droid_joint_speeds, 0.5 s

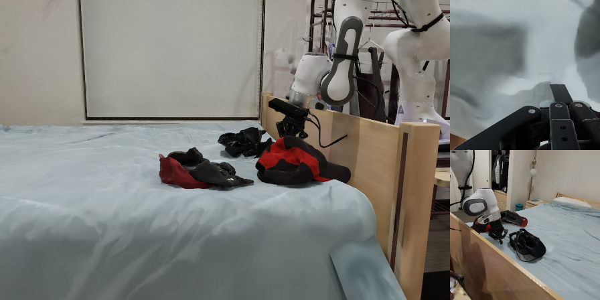R joints 32 29 -27 -151 28 186 125, 447 -73 33, 18 -24 -95, 58 -76 30, 1. Camera 877 1211 304, -16 -97 -20, -99 16 0

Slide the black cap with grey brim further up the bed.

[-0.36, 0.09, 0.05, 0.26, -0.19, -0.10, -0.10, 1.00]
